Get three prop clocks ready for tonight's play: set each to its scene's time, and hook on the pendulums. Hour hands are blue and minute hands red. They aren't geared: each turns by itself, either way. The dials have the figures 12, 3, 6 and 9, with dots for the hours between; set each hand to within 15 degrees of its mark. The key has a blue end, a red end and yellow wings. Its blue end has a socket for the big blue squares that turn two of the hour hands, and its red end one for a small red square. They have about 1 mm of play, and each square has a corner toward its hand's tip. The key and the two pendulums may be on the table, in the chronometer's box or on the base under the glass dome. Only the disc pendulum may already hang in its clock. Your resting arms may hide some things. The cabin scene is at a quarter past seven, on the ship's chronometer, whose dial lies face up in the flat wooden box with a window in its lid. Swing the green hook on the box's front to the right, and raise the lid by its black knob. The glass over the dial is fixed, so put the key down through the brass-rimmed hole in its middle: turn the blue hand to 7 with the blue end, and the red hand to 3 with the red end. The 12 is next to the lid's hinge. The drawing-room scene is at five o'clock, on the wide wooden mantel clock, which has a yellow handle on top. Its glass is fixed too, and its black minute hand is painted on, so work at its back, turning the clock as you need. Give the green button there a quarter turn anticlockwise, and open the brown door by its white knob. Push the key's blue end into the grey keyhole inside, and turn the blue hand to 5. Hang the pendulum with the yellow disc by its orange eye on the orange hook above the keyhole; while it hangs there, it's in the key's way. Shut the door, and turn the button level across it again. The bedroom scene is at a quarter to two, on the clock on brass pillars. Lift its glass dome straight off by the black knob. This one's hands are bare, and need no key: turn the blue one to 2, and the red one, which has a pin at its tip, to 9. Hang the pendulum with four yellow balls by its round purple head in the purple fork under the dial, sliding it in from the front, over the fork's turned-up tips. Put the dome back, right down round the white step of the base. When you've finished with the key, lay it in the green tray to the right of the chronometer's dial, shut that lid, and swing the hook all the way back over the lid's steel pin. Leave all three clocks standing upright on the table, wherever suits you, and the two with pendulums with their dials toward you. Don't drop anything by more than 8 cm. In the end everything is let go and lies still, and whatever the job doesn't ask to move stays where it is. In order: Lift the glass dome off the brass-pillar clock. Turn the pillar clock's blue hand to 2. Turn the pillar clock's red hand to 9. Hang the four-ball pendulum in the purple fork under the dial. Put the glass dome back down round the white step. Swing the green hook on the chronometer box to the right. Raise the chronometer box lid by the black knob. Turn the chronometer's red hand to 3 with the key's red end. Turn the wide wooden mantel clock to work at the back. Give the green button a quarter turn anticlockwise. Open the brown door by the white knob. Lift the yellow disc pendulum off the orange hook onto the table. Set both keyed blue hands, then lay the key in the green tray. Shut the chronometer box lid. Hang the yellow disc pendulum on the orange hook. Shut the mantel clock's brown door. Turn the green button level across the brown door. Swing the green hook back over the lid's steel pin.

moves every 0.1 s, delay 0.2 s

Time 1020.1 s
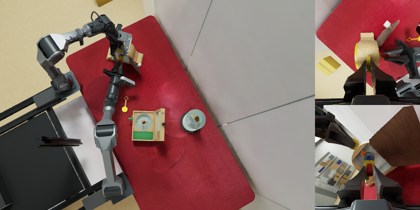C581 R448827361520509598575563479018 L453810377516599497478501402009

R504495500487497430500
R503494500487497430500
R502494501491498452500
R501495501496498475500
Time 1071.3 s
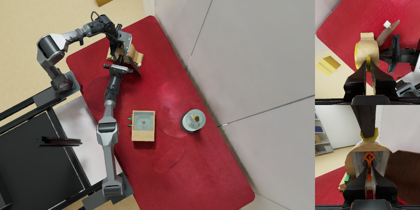C581 R451829372523513596597499477008 L453810377516599497478501402009

R502500500
R502500500
hold
R502500501
R502500502
R502502502
R501504501
R500505500
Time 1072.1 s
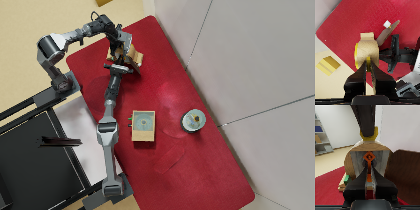C581 R451830373523513596597499477008 L453810377516599497478501402009

R500505500
R500503500
hold
hold
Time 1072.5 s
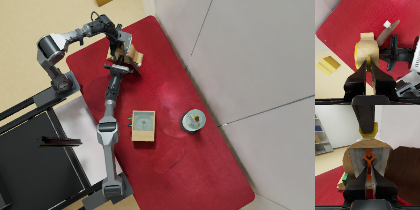C581 R451831373523513596597499477008 L453810377516599497478501402009

hold
R500501500501500500523
R500501500501500500523
R500501500501500500516
hold
R498494498
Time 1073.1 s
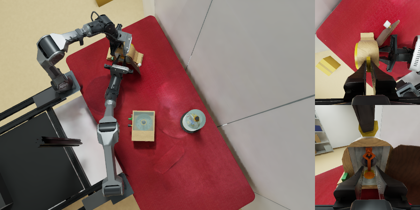C581 R452832373524514596597499476028 L453810377516599497478501402009

R496490495
R496491492
R497491491
R495492484
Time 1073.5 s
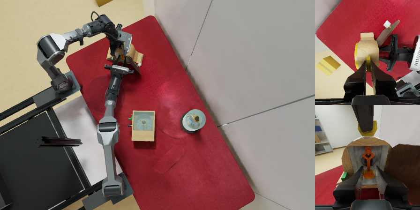C581 R452832372524513596597499476029 L453810377516599497478501402009

R493494478
R492495477
R492496480
R493496484
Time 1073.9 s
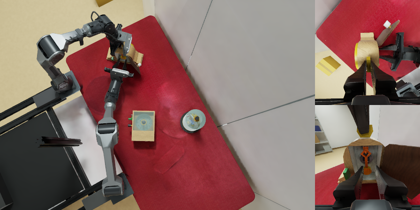C581 R452831367525513596597499475029 L453810377516599497478501402009

R494496487
R494497489
R494497490
R494497490
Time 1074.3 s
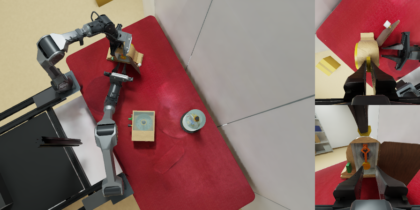C581 R451831361525513596597499475029 L453810377516599497478501402009

R494496490
R494496491
R495496494
R495495497
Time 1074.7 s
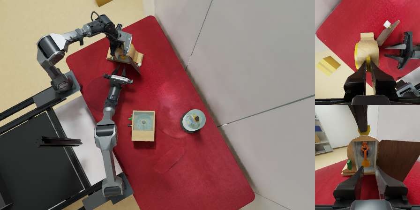C581 R451832358525513596597499475029 L453810377516599497478501402009

R495495498
R495495499
R495496499
R495496499
R496497499
R498497499
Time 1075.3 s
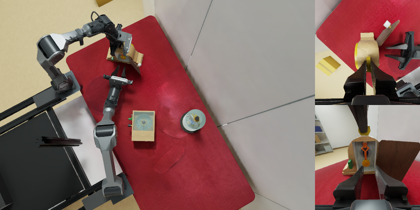C581 R451831358525513596597499475029 L453810377516599497478501402009

hold
hold
hold
hold
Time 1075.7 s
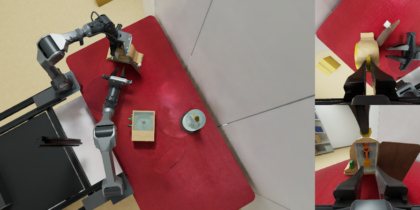C581 R450830357524512596597499476029 L453810377516599497478501402009

R512501492494499501486
R525501483488499503486
R532503479485499504493
R540504479485500504491
R540506479485499503491
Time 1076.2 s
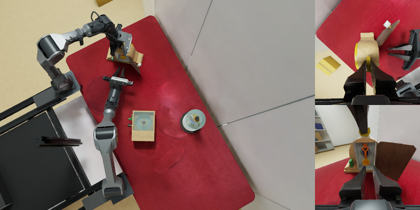C581 R453829354522519596597498478016 L453810377516599497478501402009

R536507480486498503500
R538507484490499502500
R540506487494500501500
R543506489496500501500
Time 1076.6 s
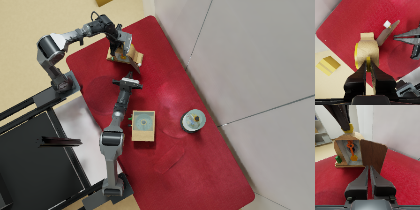C581 R465829348521533592598499479004 L453810377516599497478501402009

R540509500497500501500
R536512511497500501500
R523511523
R509513528
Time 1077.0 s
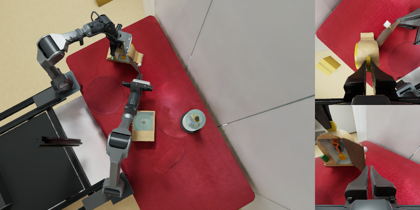C581 R481830347521535591598499478004 L453810377516599497478501402009

R489509517
R474505505498500500500
R465504495
R464504490
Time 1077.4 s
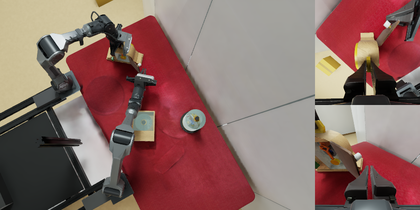C581 R481831353520536591598499479004 L453810377516599497478501402009

R461501492
R458499496
R461501501500500500500
R464504504
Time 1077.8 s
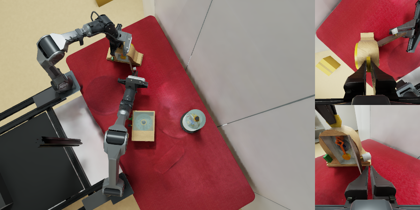C581 R467833350519537591598499480004 L452810377516599497478501402009

R467504511
R469504518
R473506525
R476509528
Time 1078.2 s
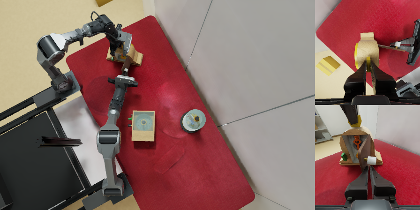C581 R456832352519536591598499480004 L452810377516599497478501402009

R481510530497500501500
R485509532497500501500
R490509526497500501500
R494509519497500501500
